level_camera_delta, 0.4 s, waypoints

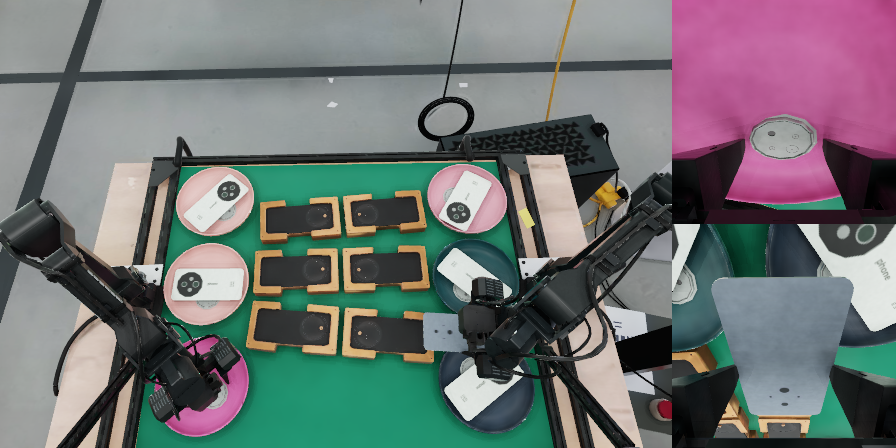R 248 888 171, -42 91 4, -8 1 -100, 73. L -281 971 66, 27 91 -31, 76 0 65, 65. Camera 989, -2 91 42, 100 2 0

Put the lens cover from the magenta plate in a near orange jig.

R500500500500500500459 L500500500500500500448
